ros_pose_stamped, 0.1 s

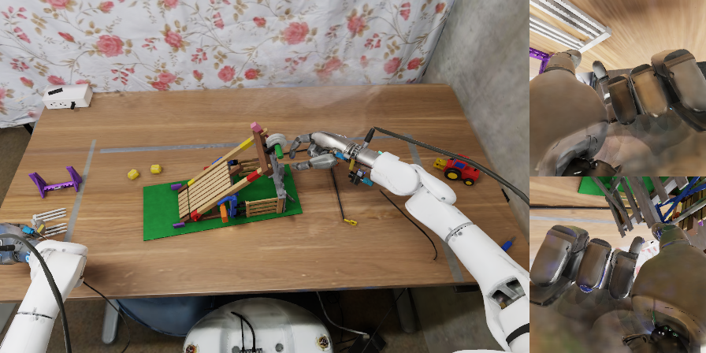R 590 -114 145, -3 75 -66, -100 -4 0, 17, tips -42 -151 237, -39 -175 237, -19 -148 138, 2 -149 134, 22 -157 126. L 492 589 42, 52 12 -85, -21 98 2, 18, tips -69 155 224, -68 180 224, -35 155 127, -17 158 124, 2 165 116. Camera 33 -8 896, 56 -3 -83, -6 -100 0
right_pose: {position: {x: 0.5903, y: -0.1145, z: 0.1451}, orientation: {x: -0.658, y: 0.631, z: 0.297, w: 0.284}}
right_gripper: {position: 0.0169}
right_thumb: {thumb_x: -0.0417, thumb_y: -0.1513, thumb_z: 0.2374}
right_index: {index_x: -0.0393, index_y: -0.1751, index_z: 0.2375}
right_middle: {middle_x: -0.0186, middle_y: -0.1475, middle_z: 0.1383}
right_ring: {ring_x: 0.0023, ring_y: -0.1492, ring_z: 0.1338}
right_little: {little_x: 0.0223, little_y: -0.1566, little_z: 0.1261}
left_pose: {position: {x: 0.4923, y: 0.5887, z: 0.0423}, orientation: {x: -0.097, y: 0.956, z: 0.036, w: 0.274}}
left_gripper: {position: 0.0182}
left_thumb: {thumb_x: -0.0694, thumb_y: 0.1546, thumb_z: 0.2241}
left_index: {index_x: -0.0684, index_y: 0.1803, index_z: 0.2242}
left_middle: {middle_x: -0.0351, middle_y: 0.1550, middle_z: 0.1273}
left_ring: {ring_x: -0.0167, ring_y: 0.1582, ring_z: 0.1237}
left_little: {little_x: 0.0016, little_y: 0.1647, little_z: 0.1163}

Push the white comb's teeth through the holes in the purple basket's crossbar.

right_pose: {position: {x: 0.5903, y: -0.1145, z: 0.1451}, orientation: {x: -0.659, y: 0.630, z: 0.297, w: 0.285}}
right_gripper: {position: 0.0190}
right_middle: {middle_x: -0.0186, middle_y: -0.1474, middle_z: 0.1383}
right_ring: {ring_x: 0.0022, ring_y: -0.1493, ring_z: 0.1336}
right_little: {little_x: 0.0223, little_y: -0.1567, little_z: 0.1259}
left_pose: {position: {x: 0.4927, y: 0.6048, z: 0.0336}, orientation: {x: -0.128, y: 0.957, z: 0.033, w: 0.260}}
left_gripper: {position: 0.0201}
left_thumb: {thumb_x: -0.0694, thumb_y: 0.1547, thumb_z: 0.2241}
left_index: {index_x: -0.0680, index_y: 0.1794, index_z: 0.2239}
